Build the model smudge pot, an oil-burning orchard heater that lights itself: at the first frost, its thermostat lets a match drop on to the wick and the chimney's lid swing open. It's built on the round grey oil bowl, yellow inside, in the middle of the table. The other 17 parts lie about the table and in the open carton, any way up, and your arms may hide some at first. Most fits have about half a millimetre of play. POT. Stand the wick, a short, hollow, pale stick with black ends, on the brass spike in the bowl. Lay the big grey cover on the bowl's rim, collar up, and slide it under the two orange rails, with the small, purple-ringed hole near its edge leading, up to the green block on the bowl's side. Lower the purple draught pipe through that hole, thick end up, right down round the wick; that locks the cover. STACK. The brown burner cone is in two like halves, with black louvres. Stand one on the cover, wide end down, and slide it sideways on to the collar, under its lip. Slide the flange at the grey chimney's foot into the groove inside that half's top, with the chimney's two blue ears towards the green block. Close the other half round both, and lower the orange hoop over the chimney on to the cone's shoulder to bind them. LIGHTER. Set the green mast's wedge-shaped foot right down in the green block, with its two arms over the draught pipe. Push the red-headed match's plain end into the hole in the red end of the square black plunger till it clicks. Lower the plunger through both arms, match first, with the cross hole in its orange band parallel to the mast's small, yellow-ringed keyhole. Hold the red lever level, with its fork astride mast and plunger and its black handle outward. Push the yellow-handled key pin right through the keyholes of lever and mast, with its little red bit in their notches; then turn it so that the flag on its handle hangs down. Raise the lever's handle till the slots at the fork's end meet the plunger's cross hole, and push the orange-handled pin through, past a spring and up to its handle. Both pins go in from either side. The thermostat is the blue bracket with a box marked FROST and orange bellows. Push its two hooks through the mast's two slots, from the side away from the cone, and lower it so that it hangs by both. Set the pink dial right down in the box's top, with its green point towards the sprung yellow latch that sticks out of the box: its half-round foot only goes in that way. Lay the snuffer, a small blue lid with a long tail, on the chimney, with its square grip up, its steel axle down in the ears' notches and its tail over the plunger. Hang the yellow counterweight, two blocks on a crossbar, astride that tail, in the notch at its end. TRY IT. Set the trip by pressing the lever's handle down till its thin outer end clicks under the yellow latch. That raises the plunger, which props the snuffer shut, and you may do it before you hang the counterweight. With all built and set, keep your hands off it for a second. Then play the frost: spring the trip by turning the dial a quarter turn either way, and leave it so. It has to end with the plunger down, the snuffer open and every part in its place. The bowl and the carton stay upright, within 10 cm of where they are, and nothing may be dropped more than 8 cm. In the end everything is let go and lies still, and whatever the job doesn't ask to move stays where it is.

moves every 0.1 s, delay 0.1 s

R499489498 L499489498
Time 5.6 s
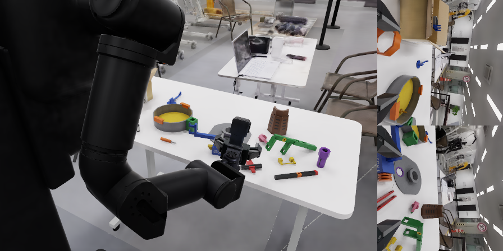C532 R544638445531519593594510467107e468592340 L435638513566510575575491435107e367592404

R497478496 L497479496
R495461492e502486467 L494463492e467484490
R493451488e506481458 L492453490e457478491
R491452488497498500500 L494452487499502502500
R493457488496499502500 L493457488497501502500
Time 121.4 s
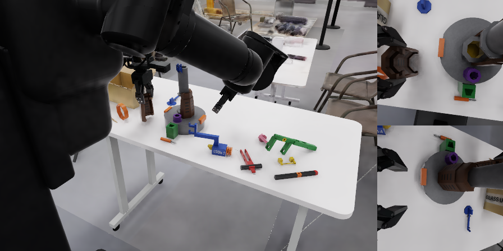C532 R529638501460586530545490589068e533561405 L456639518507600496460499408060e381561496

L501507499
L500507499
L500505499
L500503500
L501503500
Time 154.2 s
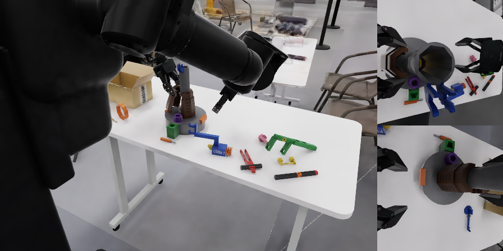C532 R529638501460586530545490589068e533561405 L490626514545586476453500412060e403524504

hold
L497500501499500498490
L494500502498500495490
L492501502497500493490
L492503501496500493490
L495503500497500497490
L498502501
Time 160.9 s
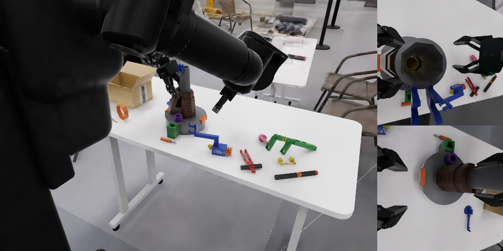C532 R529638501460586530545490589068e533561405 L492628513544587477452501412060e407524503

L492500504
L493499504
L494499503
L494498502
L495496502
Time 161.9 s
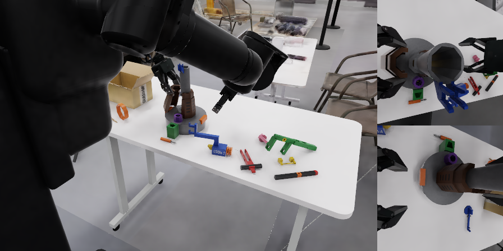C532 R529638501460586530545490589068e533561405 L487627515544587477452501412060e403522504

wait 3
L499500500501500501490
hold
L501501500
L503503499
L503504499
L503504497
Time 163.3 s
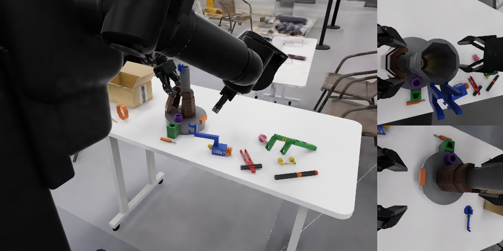C532 R529638501460586530545490589068e533561405 L490628514543587477452501412060e405523504

L506500496
L508501495
L508501495
L508500496
L504500498
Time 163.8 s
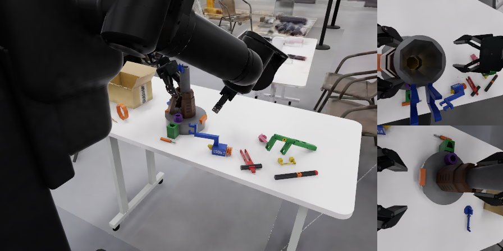C532 R529638501460586530545490589068e533561405 L493628512543587477452501412060e408523503

L505501497
L506501496
L505501497
L504501498
L503501498
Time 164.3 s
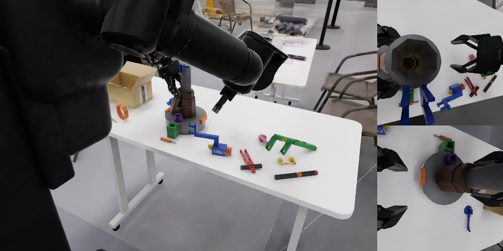C532 R529638501460586530545490589068e533561405 L495628511543587477452501412060e409524503

L503501498
L502501498
L502501498
L502501498
L502501498
L502501498
L502501498
L502501498
L502501498
L502501498
L502501498
L502501498
L502501498
L499501500
L497500501
L496500502
L496500502
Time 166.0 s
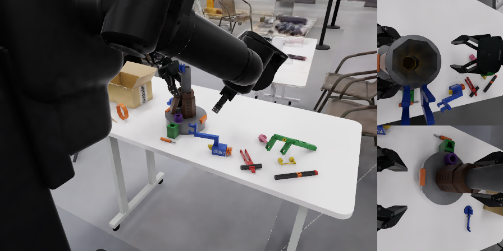C532 R529638501460586530545490589068e533561405 L494628512543587477452501412060e409524503

L496499502
L496499502
L494500503
L492500504
L491500504
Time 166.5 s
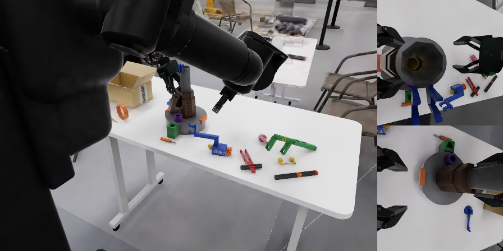C532 R529638501460586530545490589068e533561405 L492628513543587477452501412060e407523503

L492499504
L494499503
L495498502
L495497502
L496497502
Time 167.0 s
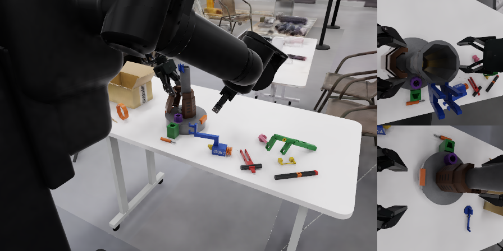C532 R529638501460586530545490589068e533561405 L489627515543587477452501412060e405523504

L497497502
L498498500
hold
hold
hold
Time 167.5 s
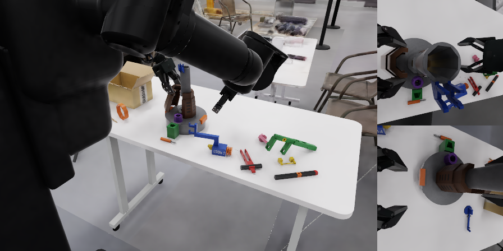C532 R529638501460586530545490589068e533561405 L488626515543587477452501412060e404522504

hold
L498499501
L496498502501501501490
L497498501
hold
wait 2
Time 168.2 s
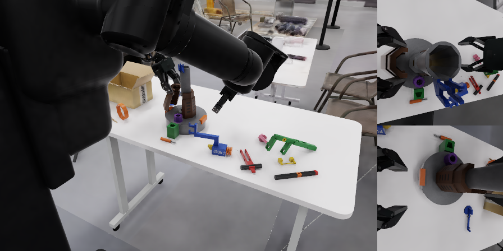C532 R529638501460586530545490589068e533561405 L488626515542588478451501413060e404521504

hold
L501502500
L503503499499499501490
L504504498
L505504496
L505502497
L505501497
L506500497
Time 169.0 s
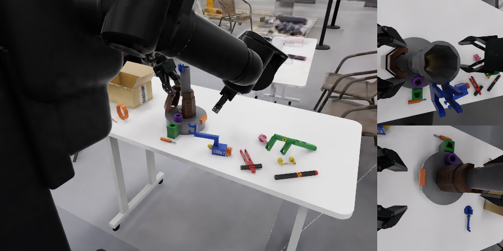C532 R529638501460586530545490589068e533561405 L489627514542588477452500412060e406522504

L506501497
L507501497
L507500496
L508500495
L509500495
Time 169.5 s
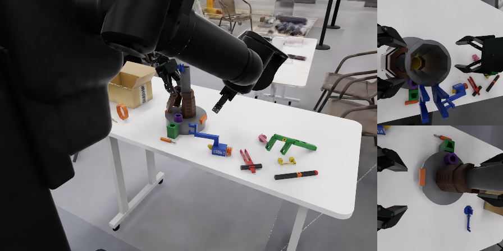C532 R529638501460586530545490589068e533561405 L492627513542588477452500412060e408522503

L509501495
L506501497
L505501497
L507500496
L507500496
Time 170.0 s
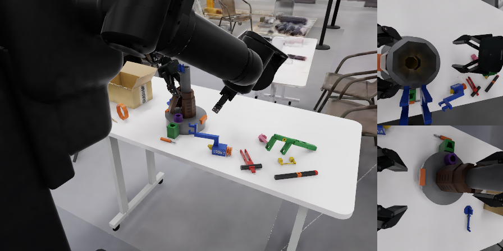C532 R529638501460586530545490589068e533561405 L494627511541588477452500412060e409523503

L506500497
L504501498
L504500498
L503499498
L503499498
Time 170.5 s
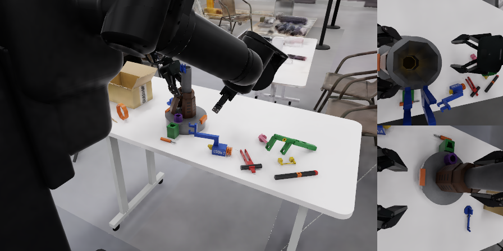C532 R529638501460586530545490589068e534561405 L495627511541588477452500412060e410523502

L503499498
L503499498
L503499499
L503499499
L502499499
L502499499
L502499499
L502499499
L502499499
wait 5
R494499499504503500500 L497500501499501497490
R489498497507506500500 L495499503498501496490
R480499492510508500500 L491501504497500496490
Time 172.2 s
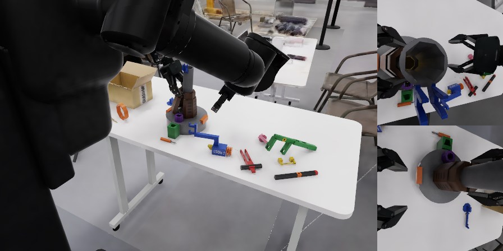C532 R527637501462585537549485586068e535563400 L496627511545586476451501413060e409524503

R475498491513511500500 L489501506497499496490
R470497488514511501500 L488501507497499496490
R471498487513511502500 L488502507497500496490
R471498488513511501500 L488503508498500497490
R471498489514511501500 L486505508498499497490
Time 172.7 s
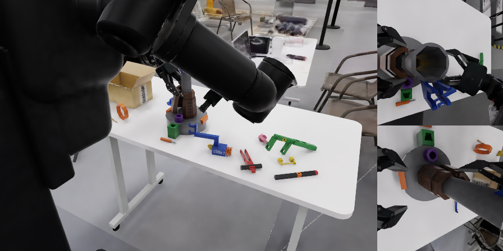C532 R515634499473572564565464567068e537570382 L493625512553580471451501413060e403527504

R470498488514511501500 L489505506
R474500488512511501500 L491506505
R481501491507506501500 L493504503
R485501493506505501500 L494504503
R488498496507506500500 L494504502
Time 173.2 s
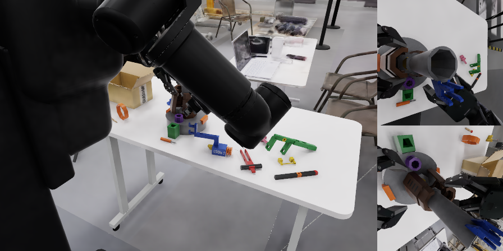C532 R505632495485557581574452547068e532578371 L492626513555578470451501413060e401528505

R484500495506505501500 L494504503
R487500496505504501500e487511491 L494504502
R490499497504503501500 L496502502
R491499497504503501500 L498501501
R492499498504503500500
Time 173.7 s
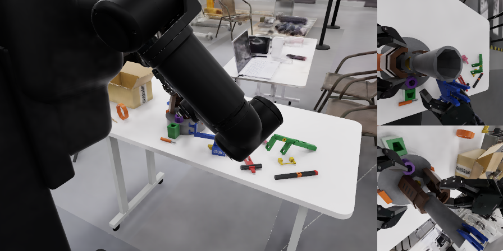C532 R500632494491549587578449537068e528582367 L491626514554579470451500413060e400528505

R491499498504503500500
R491499498504503500500
R493500498
R496501498
R498499500
